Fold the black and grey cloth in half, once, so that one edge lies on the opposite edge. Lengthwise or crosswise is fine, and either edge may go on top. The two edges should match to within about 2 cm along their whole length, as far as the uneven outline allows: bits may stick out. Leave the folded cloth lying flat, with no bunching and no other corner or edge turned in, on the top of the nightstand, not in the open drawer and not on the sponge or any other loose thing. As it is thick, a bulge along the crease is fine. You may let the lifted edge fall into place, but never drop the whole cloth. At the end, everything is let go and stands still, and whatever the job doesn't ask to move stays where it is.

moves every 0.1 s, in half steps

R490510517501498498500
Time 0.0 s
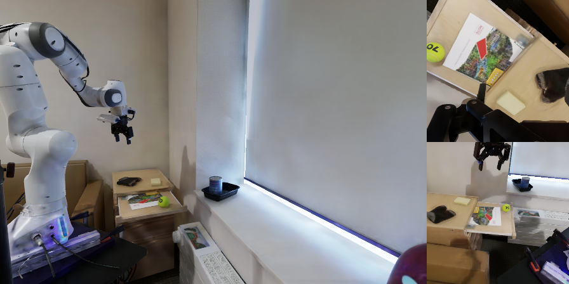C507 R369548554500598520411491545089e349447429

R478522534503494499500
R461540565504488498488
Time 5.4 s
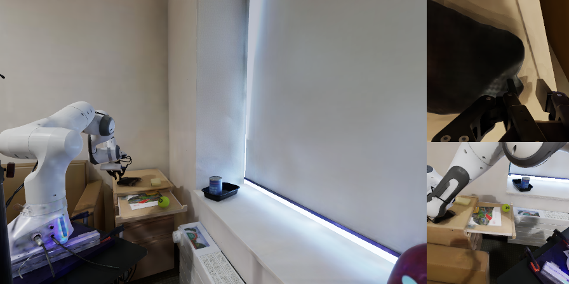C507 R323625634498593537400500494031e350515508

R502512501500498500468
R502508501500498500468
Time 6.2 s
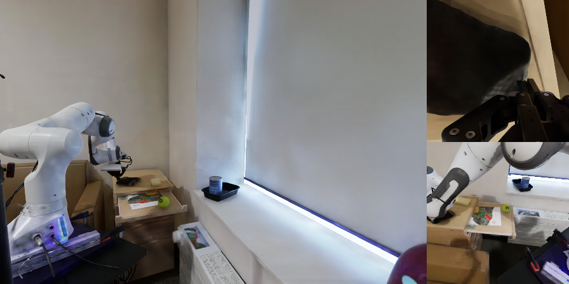C507 R323626635498593538400501492009e350516508

R499504497
R499504497
R499504495
R499504495
R499504495
R499504495
R499504495
R499504495
R499504495
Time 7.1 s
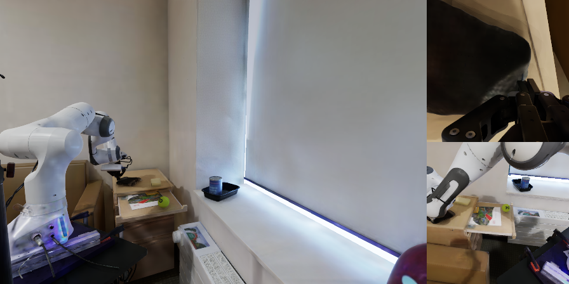C507 R323626635498593538400501492009e350516508

R499504495
R499504497
R499502497
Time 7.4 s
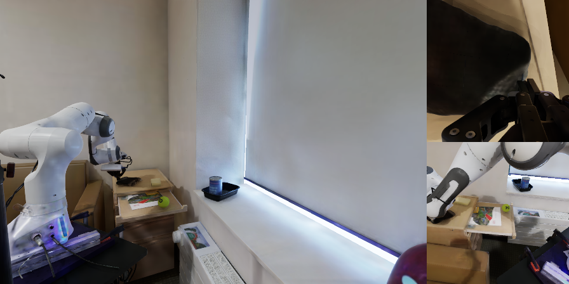C507 R323626635498593537400501492009e350516508

R499502497
hold
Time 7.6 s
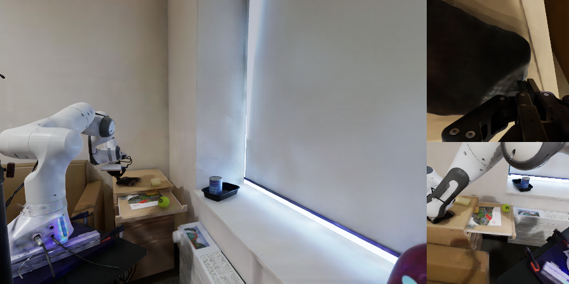C507 R323626635498593537400501492009e350516508

hold
hold
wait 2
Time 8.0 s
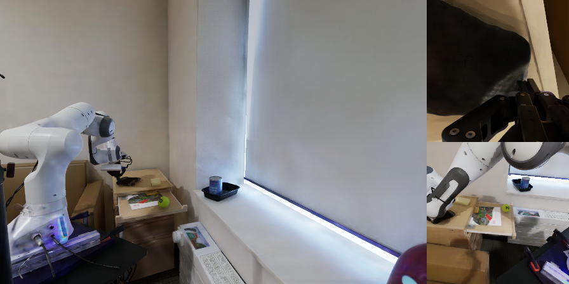C507 R323626635497593537400500492009e350516508

hold
hold
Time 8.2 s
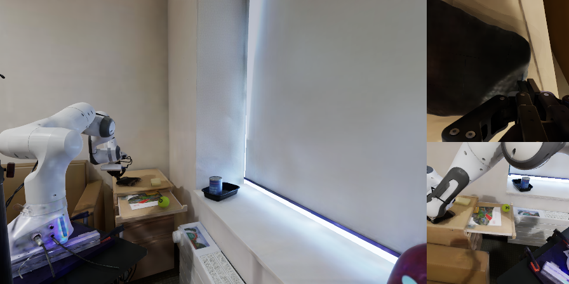C507 R323626635497593537400500492009e350516508

hold
hold
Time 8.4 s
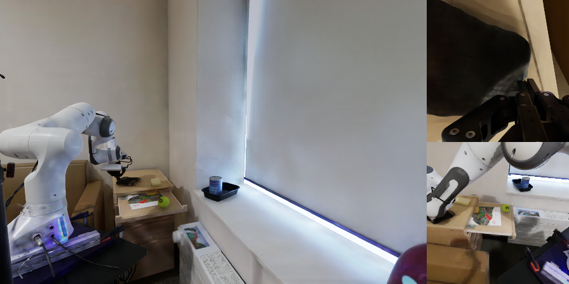C507 R323626635497593537400500492009e350516508

R500482500506502506491
R500464500513502510491
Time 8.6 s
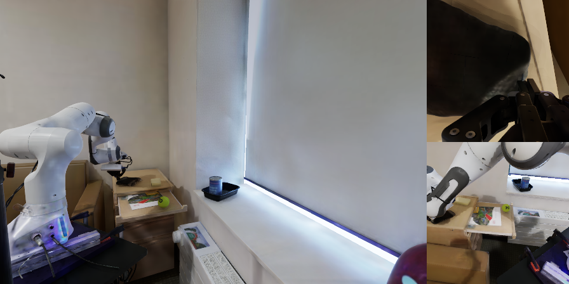C507 R323626635497593537400500492009e350516508

R504446500520504518491
R513432494522506522491
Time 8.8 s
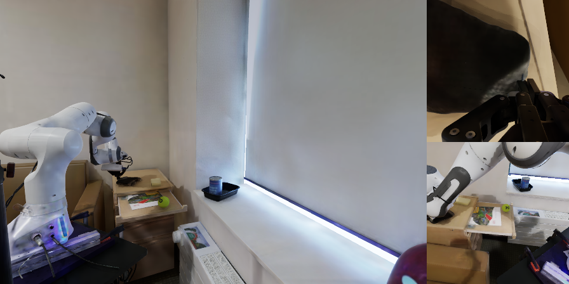C507 R323624637492591542400495493009e352515508

R525422484520510525491
R535416479519510527491
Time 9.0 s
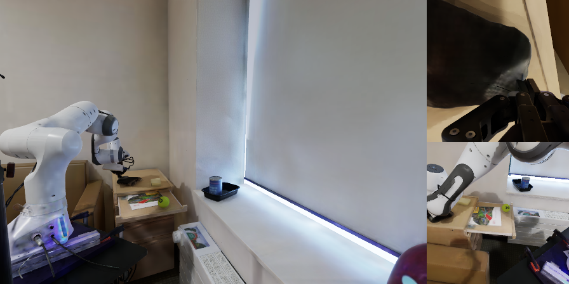C507 R325621638488588547401489495009e356513508

R544418472516512528491
R549422466515512527491
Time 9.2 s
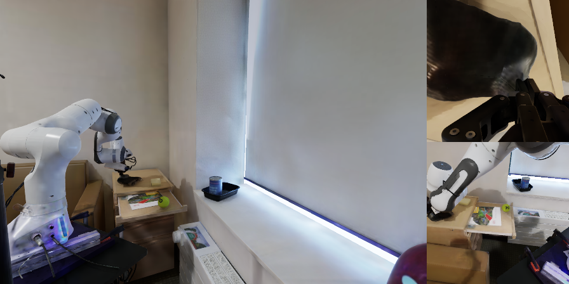C507 R328616638483585551402481498009e361509507

R556432463513514526491
R559440462511514525491
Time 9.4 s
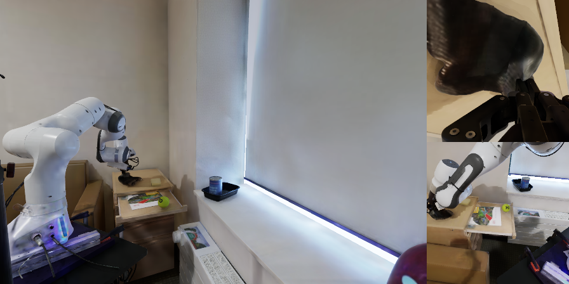C507 R333613637479582554403474502009e366507506

R560452463508514526491
R562462464507514527491
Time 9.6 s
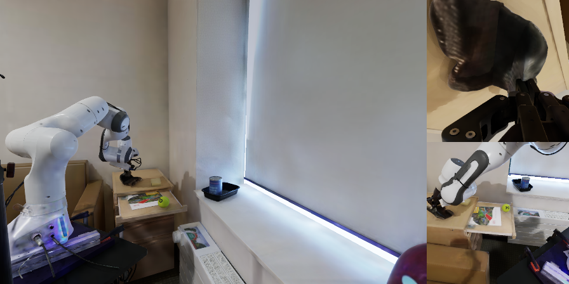C507 R337611636477580556405469505009e371506505

R561474466505516528491
R562484469503516527491
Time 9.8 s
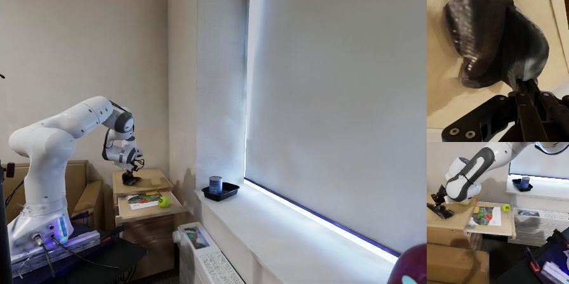C507 R344609634473578557408461510009e379505502

R557500473502514529491
R552510477502510529491
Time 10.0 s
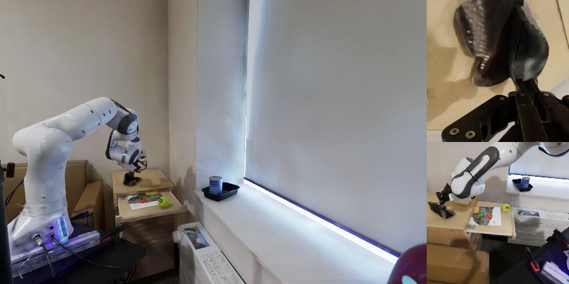C507 R350610633470576558412455514009e386507500

R531510483504506521491
R522516485502504520491
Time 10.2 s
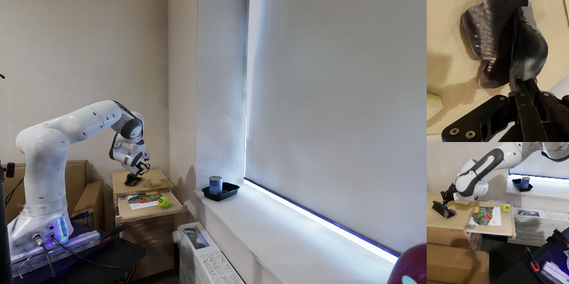C507 R354611632467574559415449516009e391510498

R514518487502504517491
R509518489500502516491
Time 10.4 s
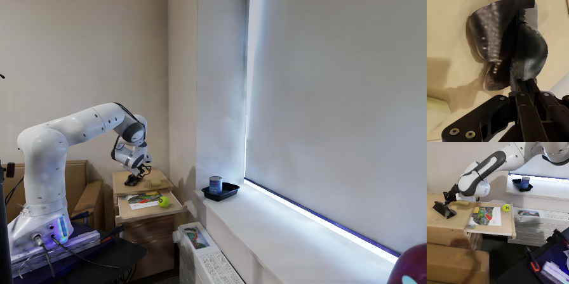C507 R356613631464572559418446517009e395513497

R504512493500502512491
R503512495499500509491
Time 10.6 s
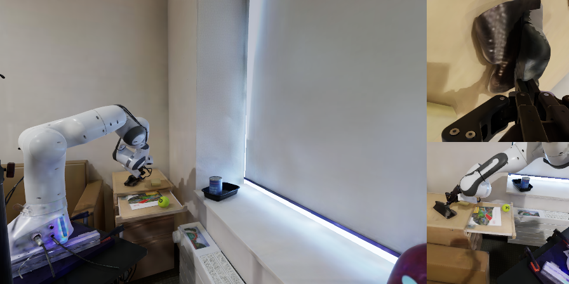C507 R358615630462571559420443518009e397516496

R501510498499500509491
R498510499499500506491
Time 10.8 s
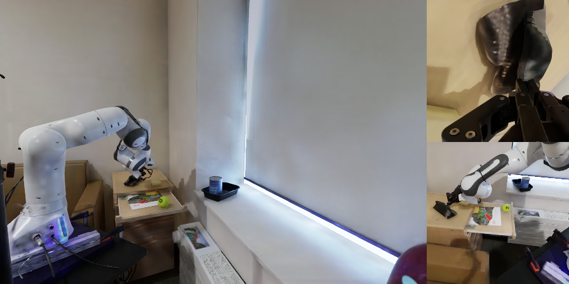C507 R358616630461571559421441519009e399517495

R500510500499500506491
R501512498
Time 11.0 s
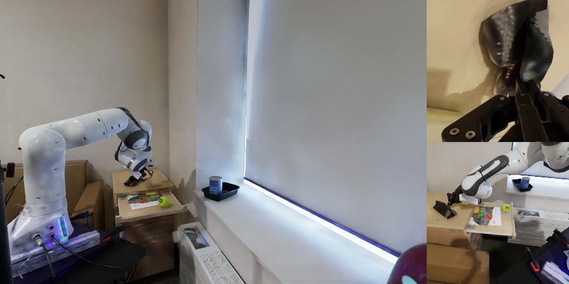C507 R359617630460570559423440519009e400519495

R501512498499500506491
R499510497
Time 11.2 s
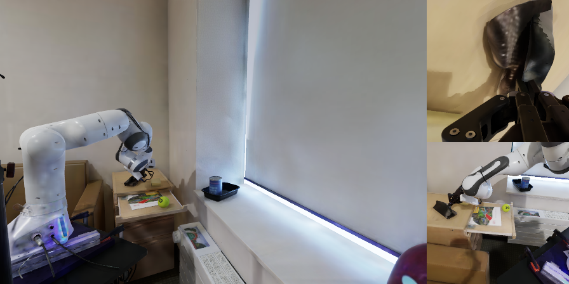C507 R360618630459570558424439520009e400520495

R497506498
R494500499
